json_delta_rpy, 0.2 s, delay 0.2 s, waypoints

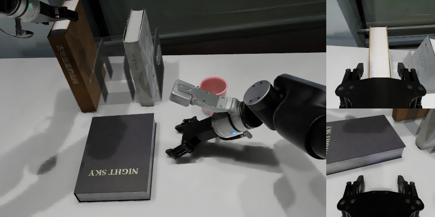R 503 -81 18, 16 78 -60, 98 -20 0, 67. L 654 174 271, 74 2 -67, 4 -100 0, 61. Camera -12 -214 675, 67 19 -71, 12 -98 -15

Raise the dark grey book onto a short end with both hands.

{"right": {"position": {"x": -0.3, "y": -0.2, "z": -0.4}, "rotation": {"roll": 0.0, "pitch": 0.0, "yaw": 0.3}, "grip": 0.99}, "left": {"position": {"x": -111.0, "y": 12.6, "z": -11.1}, "rotation": {"roll": -0.4, "pitch": -2.1, "yaw": -22.3}, "grip": 1.00}}
